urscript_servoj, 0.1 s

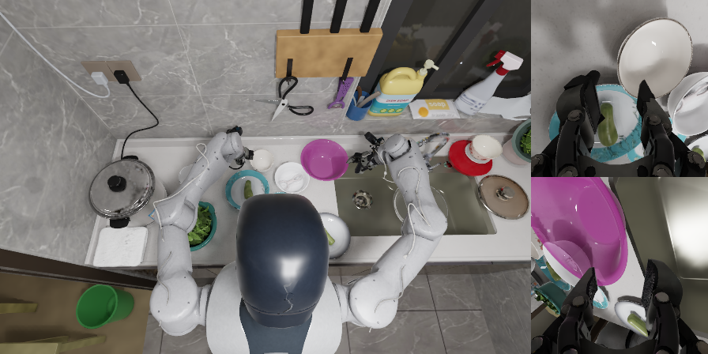R joints 9 -40 -16 -47 44 13 67, 556 -372 332, 22 45 -87, -36 -79 -50, 50. L joints 12 -74 -25 -53 8 34 -65, 608 99 318, 28 -23 -93, 7 -96 26, 37. Camera -2 10 1401, 43 1 -90, -1 -100 -1
servoj([0.1507, -0.7054, -0.2780, -0.8290, 0.7759, 0.2291, 1.1777]) # right
rq_move(148) # right
servoj([0.2108, -1.2842, -0.4442, -0.9304, 0.1462, 0.6013, -1.1384]) # left
rq_move(177) # left

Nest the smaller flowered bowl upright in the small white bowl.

rq_move(150) # right
servoj([0.2313, -1.3530, -0.4417, -0.8079, 0.1489, 0.5417, -1.0897]) # left
rq_move(179) # left
